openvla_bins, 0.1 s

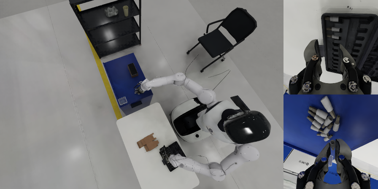R -35 -29 1411, -37 28 89, 68 73 5, 10. L 253 668 1322, -25 30 92, 84 -40 36, 38. Camera 1531, 0 -30 -95

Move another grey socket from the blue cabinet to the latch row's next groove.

128 128 128 128 128 128 5 128 128 128 128 128 128 82
